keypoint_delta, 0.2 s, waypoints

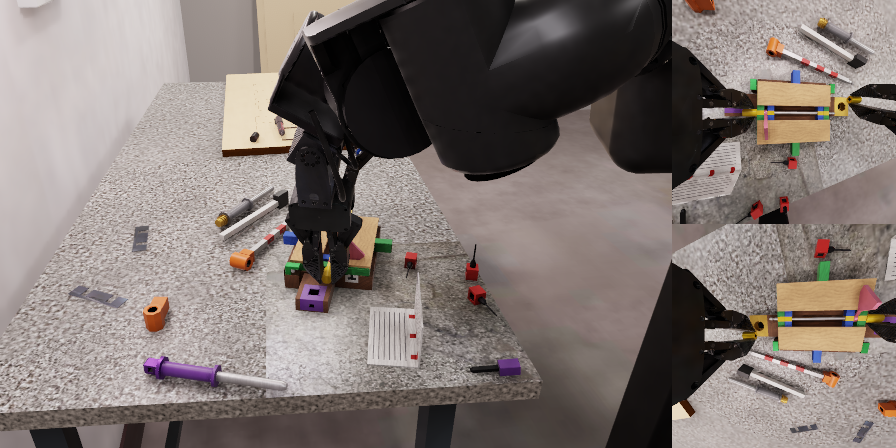R -5 444 922, -26 96 6, -95 -27 15, 16. L -12 457 679, 4 97 26, 99 0 -15, 15. Camera 499, 0 48 88, 100 0 0

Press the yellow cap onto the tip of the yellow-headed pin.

R513506489485496501516505496 L500500500485500502514500498
